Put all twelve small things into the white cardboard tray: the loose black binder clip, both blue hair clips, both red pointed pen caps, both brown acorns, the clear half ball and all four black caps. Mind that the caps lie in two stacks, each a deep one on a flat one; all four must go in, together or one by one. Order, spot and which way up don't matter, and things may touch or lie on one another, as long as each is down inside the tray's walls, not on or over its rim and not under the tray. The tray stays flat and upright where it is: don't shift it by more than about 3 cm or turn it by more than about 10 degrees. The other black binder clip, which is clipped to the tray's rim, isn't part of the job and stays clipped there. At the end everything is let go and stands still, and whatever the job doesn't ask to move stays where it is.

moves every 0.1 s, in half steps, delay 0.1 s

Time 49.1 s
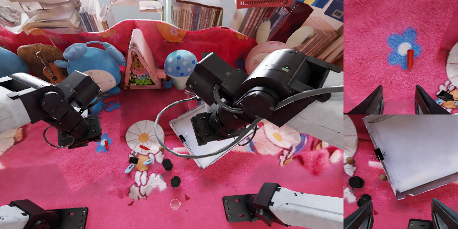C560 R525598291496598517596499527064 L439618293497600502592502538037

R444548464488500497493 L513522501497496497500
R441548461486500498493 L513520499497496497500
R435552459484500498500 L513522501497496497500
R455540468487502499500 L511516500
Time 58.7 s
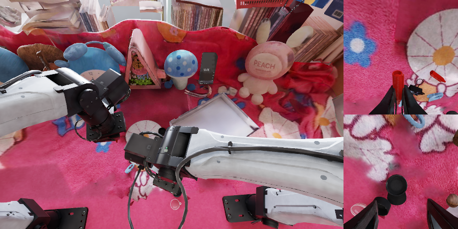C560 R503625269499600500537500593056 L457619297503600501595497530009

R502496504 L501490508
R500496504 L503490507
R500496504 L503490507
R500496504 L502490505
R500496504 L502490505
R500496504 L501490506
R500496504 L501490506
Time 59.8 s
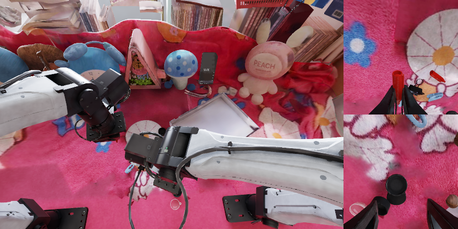C560 R503625269500600500535500594056 L457619297503600501595497530009

R500496504 L502490505
R499496503 L502490505
R499496503 L502490505
R499496503 L501490506
R499496503 L501490506
R498496501 L501490506
R498496501 L502490505
R498514496 L502490505
R497526493 L502492504
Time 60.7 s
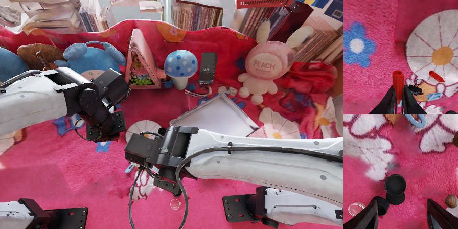C560 R502625270499600501535500594056 L457619297504600501595496530009

R502528490498500496500 L500492504
R504530489 L500492504
R501532493 L500492504
R506534493498502495500 L502492504
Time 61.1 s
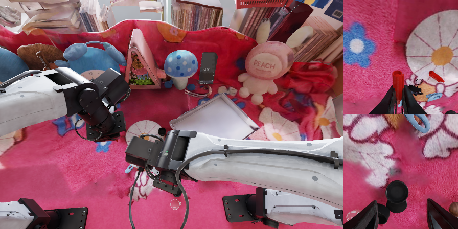C560 R502629269497600501534500594056 L457619297504600501595496530009

R506532493498502495500 L502492504
R506530493 L502492504
R506528493 L500492504
R506528493498502495500 L500492504
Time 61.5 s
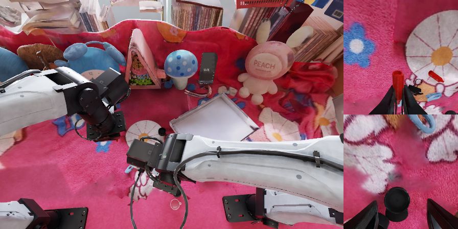C560 R502632269498600501534500594056 L457619297504600501595496530009

R506524493 L499494503
R506520493 L501494502
R506514493 L501494502
R506512493 L499494503
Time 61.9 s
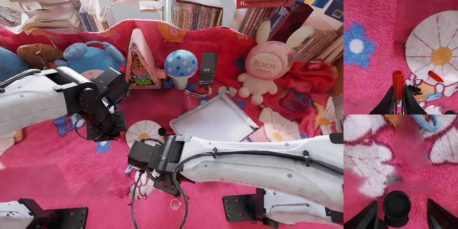C560 R502634269498600501534500594056 L457619297504600502595496530009

R504512494 L499494503
R506512493 L499494503
R504512494 L501494502
R504512494 L501494502
R504512494 L499494503
R504512494 L499494503
R504512494 L499494503
R504508494 L501494502
R503504497 L501494502
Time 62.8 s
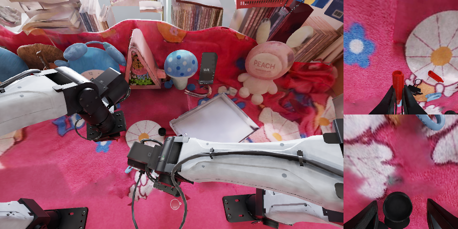C560 R502635269500600501534499594056 L457619297504600502595496530009

L499494503
L499494503
L499494503
L501494502
L501494502
L499494503
L499494503
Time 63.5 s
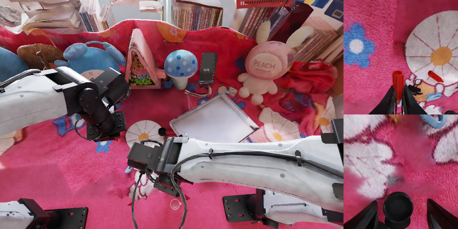C560 R502635269500600501535499594056 L457618297504600502595496530009

L499494503
L501494502
L501494502
L501494502
L499494503
L499494503
R502504495 L499494503
R502510490 L501494502
R500510491 L501494502
R498504496 L501496502
hold
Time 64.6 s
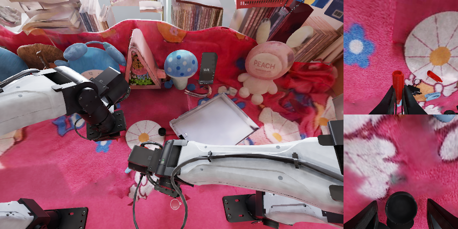C560 R503636268500600501534499594056 L457618298504600502595495530009

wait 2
R497496503
R497492508
R497492508
R494492507
R492492506
R492492506
R492492506
R492492506
R492492506
R492492506
R492492506
R494494505
R494494505
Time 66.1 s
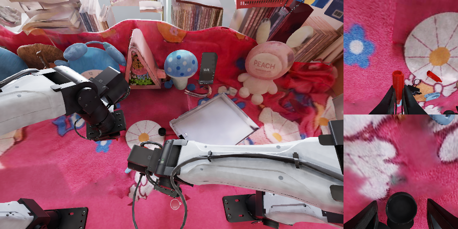C560 R503636268500600501534499594056 L457618298504600503595495530009

R494494505
R495496504
R499498503
R499498503
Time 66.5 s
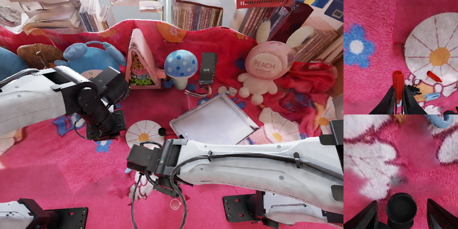C560 R502636268499600501534499594056 L457618298504600503595495530009

R499498503
R499498503
R499498503
R499498503
hold
hold
hold
R498502496
R498506495
R499506494
R501506493
R502506495
R502506495
R504502498
R503498503
R503498503
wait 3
R498498501500500500460
R498498501500500500460
R498498501500500500465
R500500500500500500470
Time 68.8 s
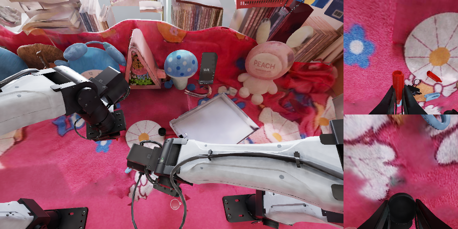C560 R502635268499600501534499594030 L457618298504600503595495530009

R500500500500500500470
R500500500500500500470
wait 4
R501470502
R503440503500502500490
R496424506502504505490
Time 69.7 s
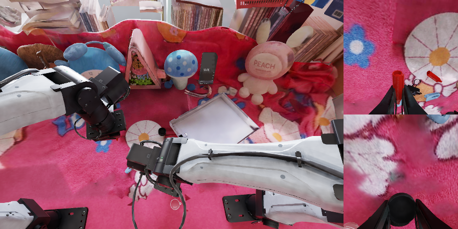C560 R504633268504600499534499594030 L457618298504600503595495530009

R502414514505512511490 L503500501
R514412522504518509490 L504500500
R521424523503522507490 L505500502
R532448532502526510490 L528500509501500497491
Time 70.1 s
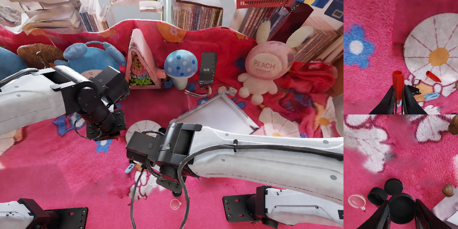C560 R507620270503600500540499592030 L457617298504600503595495530009

R549468539503530507490 L550500514503500497491
R559480537502528504490 L560504517501500497491
R566494529500526500490 L569516517499500498491
R567502527499524498490 L574520519498500496491
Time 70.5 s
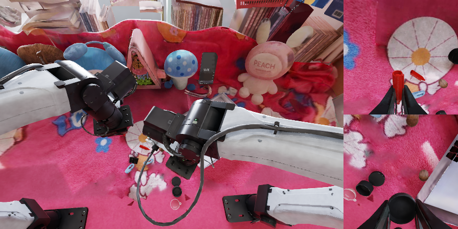C560 R514615278499600501553500584030 L466615301508599507595490529009

R564504524499522498490 L576518518498500496491
R561504523499518498490 L579518519498498496491
R561504523497516499490 L583518519498498496491
R557504520497514499490 L581520518498498496491
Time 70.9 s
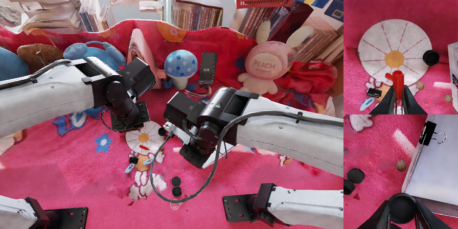C560 R523615284499600501565499576030 L479614306512599511595485528009

R557504520500514500490 L581522518498498496491
R559506519500514500490 L583522519498498496491
R557506518499514498490 L581524518499500498491
R557506518497514499490 L580524517499500498491
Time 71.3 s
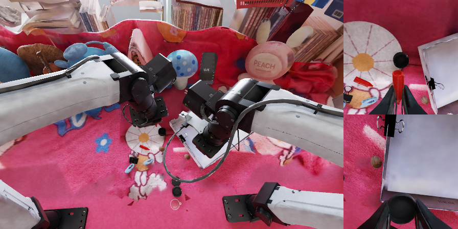C560 R532615290499600502573499569030 L492612310517598514594480528009

R559506519497516499490 L581526518499500498491
R558506517497516499490 L575528516499500498491
R559506519497516499490 L573536515498500501491
R563508522497516499490 L575542515498500501491
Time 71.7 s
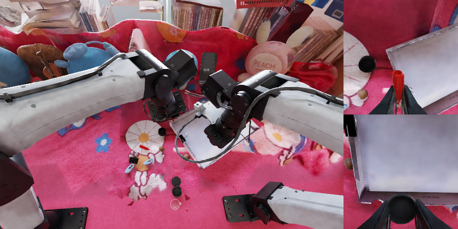C560 R541615296500600501581499559030 L506611315522596517593474527009

R559510519497516499490 L570546514499500503491
R557528520497516499490 L559568509497500503491
R557546520497520499490 L550588508497500503491
R548550513495516498490 L537588505497500503491
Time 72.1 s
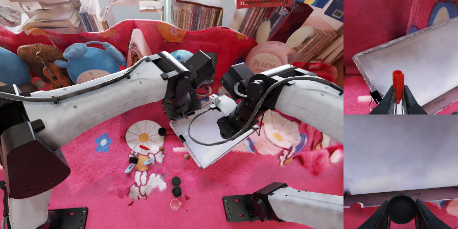C560 R551617302500600503588499548030 L517615318526595520592470526009

R533566500493510499490 L522594499496500506491
R521580497493506499490 L513594494496500506491
R517584490493506499490 L501602488495500509491
R512570483490504498490 L488608479489500514491
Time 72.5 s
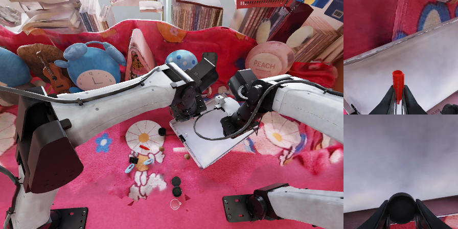C560 R556627305500600502590499543030 L522620321530592523590464525009

R507552481493502499490 L485602476488502517491
R503534483496500500515 L486584478489502514515
R503524483496500500515 L488574479491502513515
R502516486496500500513 L486568480491502513511
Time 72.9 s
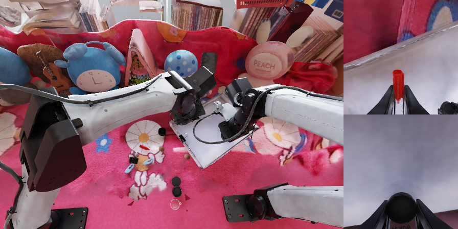C560 R556632304500600501591499542044 L522625321529593522590466526023

R502512486 L486564480491502513500
R500472485 L486526478491500513500
R499432483 L483488477489500514500
R478406481503506501500 L475462474488490517500
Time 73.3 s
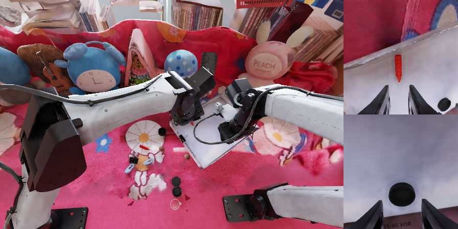C560 R557629301502600495591500542044 L519625318524595518592472527023

R458396486512512503500 L479442479491480515500
R450430472510516502500 L460464465490472516500
R452462467508518503500 L449484460490470516500
R463484471503516503500 L447496460491474515500
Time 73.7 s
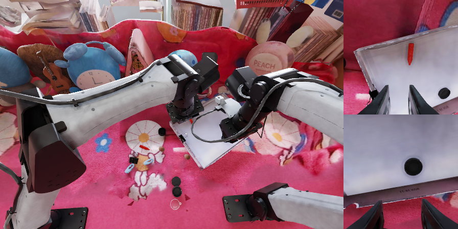C560 R551616297501600499591499541044 L514616315515598516590479539023

R466490469503518501500 L436498455490474516505
R464494464503516501500 L429504449488472517505
R469496466503514501500 L434510451487476515500
R473498464501516502500 L430510448485474516500
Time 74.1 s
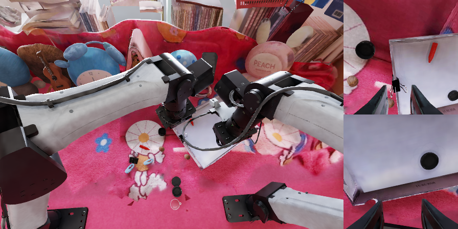C560 R545614293500600501593499537044 L504614309508599513585487551027

R473504460500516500500 L422512445483472516500
R476506461498514501500 L428512452485474516500
R477506458497516499506 L428510452484474514500
R476506456497516499506 L423510447481472515500
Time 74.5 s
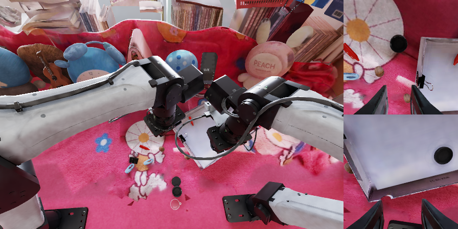C560 R540614289500600501594500533047 L495613302501600507579495561027

R479506459497514499500 L428512452482474515500
R477506458497516499500 L426522457480470514505
R474506452497516499500 L422536454475466513505
R480506461499514498500 L434536460478472510500
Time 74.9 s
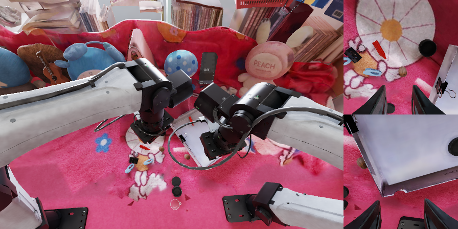C560 R534614284500600501595500531050 L485614296494600500570505571032

R472506453499518498500 L450540468480474509500
R460506441498520501500 L463542473479476507500
R465506448498518501500 L470538478481480506500
R463504447497522499506 L479538483483484506500
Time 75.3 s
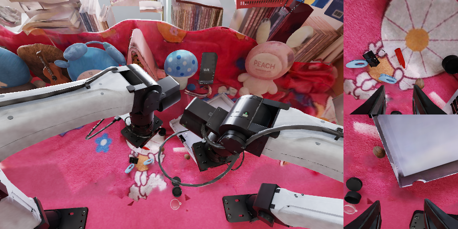C560 R528614276500600501596500527050 L479618294491599493561511578032

R457504443497522499506 L487540486485488505500
R449502442499522498500 L489544485483490506500
R444508444500526500500 L490548487484492507500
R440516446501526502500 L491552489482492508500
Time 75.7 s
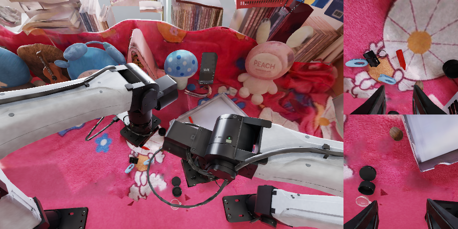C560 R521615267501600500597499523055 L479618294492599492558512581032

R445520450499526503500 L491552491484494507500
R463512466498522501500 L491546491485494507500
R474518477498520501500 L491540489487494506500
R477526482499514503500 L491538489487496506500
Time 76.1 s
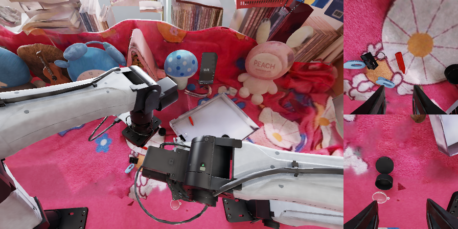C560 R514618261501600500599499514055 L479620295491599490557513581032

R481532482500512500500 L491540489485496507500
R490534483499510498500 L490540487485496507500
R499534483498508496500 L490538487485496507500
R504532485498506495500 L491536489487496506500
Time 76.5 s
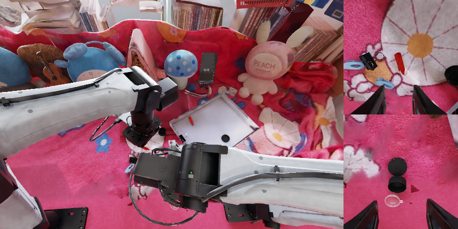C560 R509621260498600501599502511055 L479621295491599490557514581032

R506530484498506495500 L491536489487496506500
R506530484498506495500 L491536489487496506500
R506530484498504495500 L491536489487496506500
R507528486498504495500 L491536489487496506500
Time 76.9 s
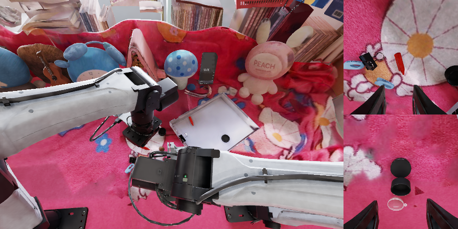C560 R508623259498600501600501509055 L479622295490599489556514581032

R509524487498504495500 L492530488489498505500
R511518486498502495500 L492520488493498503500
R512516488 L496510491
R512516488 L495506494
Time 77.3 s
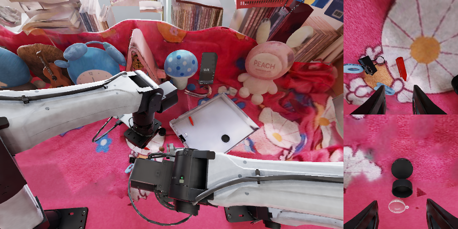C560 R508624259499600501600501508055 L478625294489598486555518582032

R512516488 L495506494
R512516488 L496506495
R512516488 L496504495
R512516488 L496504495
R509512491 L496504495
R505506496 L496504495
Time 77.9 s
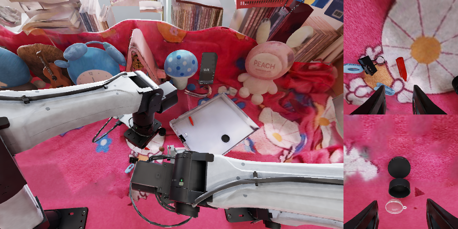C560 R509626258501600500600499508055 L478625294489598486555518582032

R501504497 L496504495
L496504495
L497504497
hold
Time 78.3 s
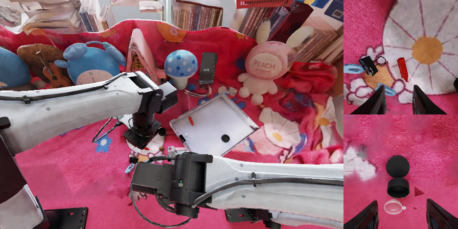C560 R509626258501600500600499508055 L478626294489598485555519581032

hold
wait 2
R495516498 L506514499
R491528495 L513526499
R495528494 L512528497
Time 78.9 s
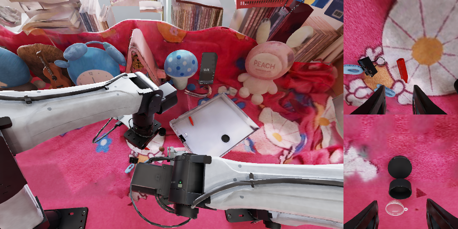C560 R508628257500600500600500508055 L479627294489598486555518582032

R500524496 L507526492
R500520500 L506522493
R502520499 L505520496
R503520501 L502518495
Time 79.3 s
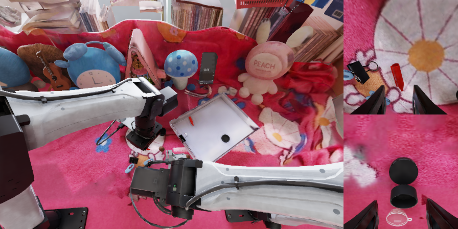C560 R508633257501600500600499508055 L479632294489598485554519582032

R502518499 L502516495
R502516499 L502516495
R502516499 L503518497
R500512500 L505514496
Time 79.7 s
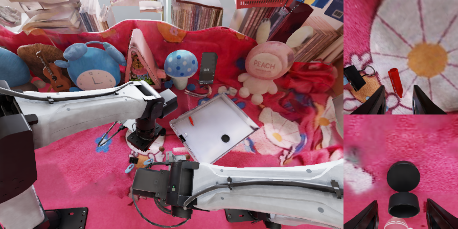C560 R508636257501600500600499508055 L479634294489598485554519582032

R503506501 L504508494
L505504496
L505502496
L505502496
L505502496
L505502496
L503502497
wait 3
R500500500500500500460 L501500497500502500467
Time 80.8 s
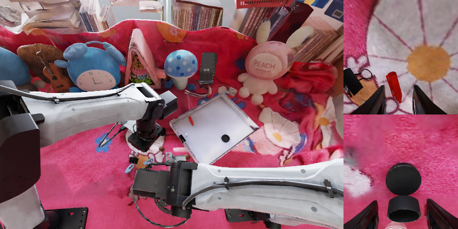C560 R508636257501600500600499508055 L479635294489598485554519582032

R500500500500500500460 L501500497500502500467
R503502501500500500466 L501500497500502500491
R503500501500500500470 L502498499500502500492
R503500501500500500470 L502498499500502500492
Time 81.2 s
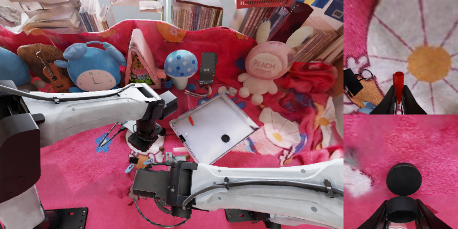C560 R508636257501600500600499508031 L479635294488598485554519582009

R503500501500500500470
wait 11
R503470503
R506440504502502499490
R499412507
R472418511505502515490
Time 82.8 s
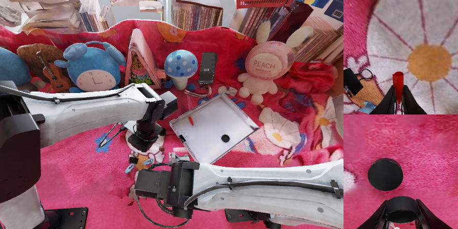C560 R512632256507600499599493508031 L479635294488598485554519582009

R480420524506504517490
R505422535505506511490
R512416545508506512490
R517430556509504516490
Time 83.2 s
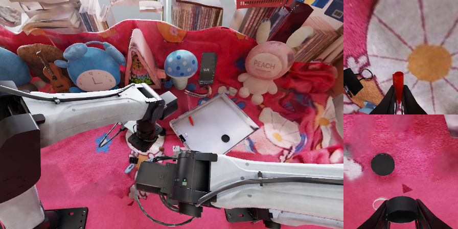C560 R514622259505600499600495504031 L479635294488598485554519582009

R530452566510504513490
R544466572510502508490
R540478554511498504490
R548486553510496502490 L502486499
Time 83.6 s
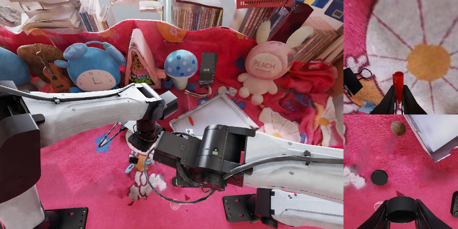C560 R520617268499600501600501498031 L479635294489598485554519582009

R553488559510498502490 L500474500
R564488568512500501490 L500462500
R545488550511496500490 L497468499
R542490545510494498490 L506448499505508496491
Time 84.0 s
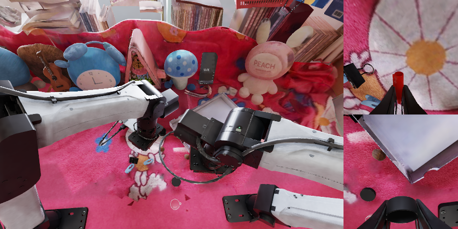C560 R528616277498600504600502493031 L480632295488598485554519582009

R546490547508496499490 L513424499508514494491
R553490553509498500490 L519406503511520491491
R553488555511496500490 L543408507518526485491
R554490552510494498490 L560418510522532486491
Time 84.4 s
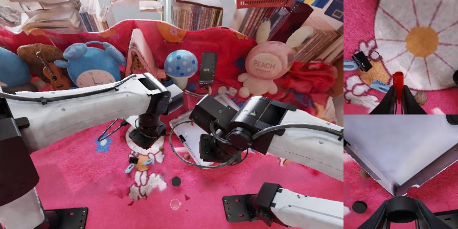C560 R535616284498600505599502490031 L484624294490599487561517577009

R544490544510494498490 L553438505521530488491
R543490546510494498490 L553460505520530491491
R545488550511496500490 L556478508519530494491
R543488546511496500490 L556484512517528494491
